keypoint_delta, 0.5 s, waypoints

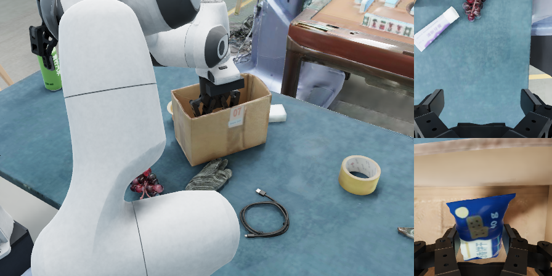R 26 730 940, 7 99 -11, -91 1 -42, 46. L -317 503 886, -3 100 -3, -56 -4 -83, 85. Camera 796, 0 64 77, 100 0 0

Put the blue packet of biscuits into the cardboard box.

R501504499490502507498501510
